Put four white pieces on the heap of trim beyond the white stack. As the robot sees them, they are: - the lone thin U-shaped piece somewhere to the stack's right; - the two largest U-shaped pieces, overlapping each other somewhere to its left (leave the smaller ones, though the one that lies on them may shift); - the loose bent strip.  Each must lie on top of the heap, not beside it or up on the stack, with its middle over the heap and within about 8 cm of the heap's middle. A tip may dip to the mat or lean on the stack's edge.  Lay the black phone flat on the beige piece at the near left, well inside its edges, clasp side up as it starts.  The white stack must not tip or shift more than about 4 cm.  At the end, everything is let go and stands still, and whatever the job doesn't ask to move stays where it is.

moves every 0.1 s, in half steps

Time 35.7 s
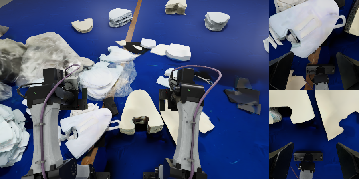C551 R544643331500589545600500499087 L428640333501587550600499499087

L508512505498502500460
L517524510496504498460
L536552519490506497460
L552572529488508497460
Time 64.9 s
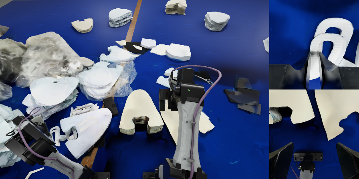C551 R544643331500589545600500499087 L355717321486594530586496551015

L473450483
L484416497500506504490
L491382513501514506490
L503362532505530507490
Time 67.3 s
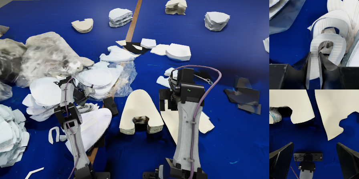C551 R544643331500589545600500499087 L401713381528595511544497410015

L529500513509504493490
L525492516511504495490
L522480522513502495490
L524480522511502495490
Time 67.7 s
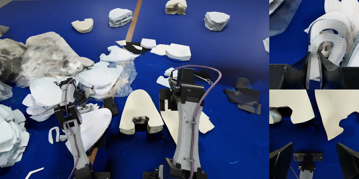C551 R544643331500589545600500499087 L401715381529595510544496410015

L522478522511502495490
L522478522511502495490
L522478522511502495490
L522480520511502495490
L522480520511502495490
L524480520511502495528
L522478520511502495528
L522478520511502495524
L520476518508502497500
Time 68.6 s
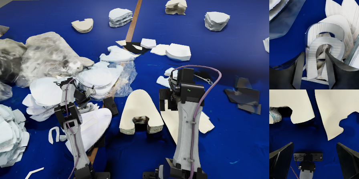C551 R544643331500589545600500499087 L403715382531595511543497410042

L515462513508502499500
L507446509
L494422499506492503500
L487404487506486503500
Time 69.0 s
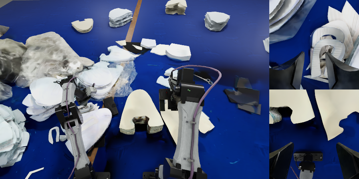C551 R544643331500589545600500499087 L404710385531594515543501410042

L469396447502464502500
L449378419504444502500
L422370388506422501500
L390376383512406501500
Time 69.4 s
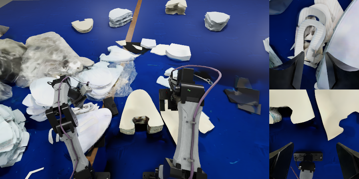C551 R544643331500589545600500499087 L400697371529594519563496422042

L373416376514396499500
L371454375516392498500
L372484384520390500500
L367494397524388504500
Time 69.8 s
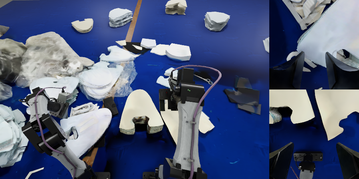C551 R544643331500589545600500499087 L381694346517593532594494466042

L363504413527388511500
L359512423529390517500
L371522436526398521500
L379528445522406524500
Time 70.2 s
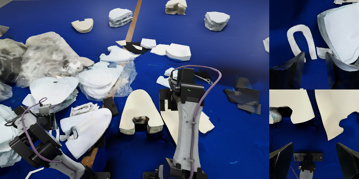C551 R544643331500589545600500499087 L366702330498590543598494518042

L399528464518428526500
L413526480514444527500
L428512493512464527500
L440504500508476523500
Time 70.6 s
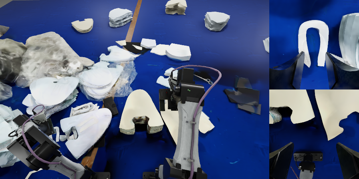C551 R544643331500589545600500499087 L361710326486589544592496538042

L448492499506482521500
L456488496502486516500
L463492491501486514500
L465492487499488512500
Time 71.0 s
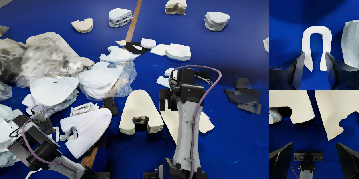C551 R544643331500589545600500499087 L358710328481586547592498540042

L467492487499488512500
L469490487497488510500
L473492489497490510500
L482492494499494506500
